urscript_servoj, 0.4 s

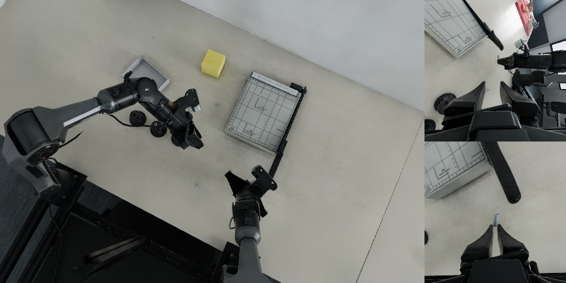R joints 23 81 -25 -13 17 57, 234 -223 46, 34 4 -94, -37 -91 -18, 7. L joints -31 107 -75 -55 58 41, 280 -39 170, -13 -72 -68, -62 -48 62, 28. Camera 130 -156 1101, 17 8 -98, 43 -90 0
servoj([0.3928, 1.4211, -0.4289, -0.2273, 0.3020, 0.9958]) # right
rq_move(236) # right
servoj([-0.5365, 1.8717, -1.3094, -0.9570, 1.0117, 0.7230]) # left
rq_move(184) # left

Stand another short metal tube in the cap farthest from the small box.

servoj([0.4490, 1.3856, -0.4200, -0.3472, 0.1562, 0.8220]) # right
rq_move(255) # right
servoj([-0.5434, 1.8865, -1.3222, -0.9752, 1.0069, 0.7354]) # left
rq_move(187) # left
